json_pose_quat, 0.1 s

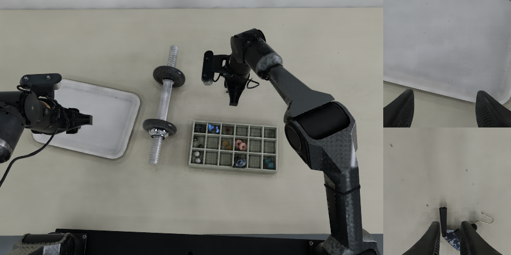R 444 -91 35, 9 4 -100, 99 -10 8, 17. L 276 310 149, 26 1 -96, 2 -100 0, 50. Camera 0 2 855, 36 2 -93, 3 -100 -1
{"right": {"position": [0.444, -0.091, 0.035], "rotation": [0.014, 0.740, 0.671, 0.047], "gripper": 0.017}, "left": {"position": [0.276, 0.310, 0.149], "rotation": [0.003, -0.991, -0.008, -0.133], "gripper": 0.050}}

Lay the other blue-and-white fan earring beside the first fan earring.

{"right": {"position": [0.442, -0.088, 0.015], "rotation": [0.012, 0.740, 0.672, 0.032], "gripper": 0.016}, "left": {"position": [0.276, 0.311, 0.149]}}
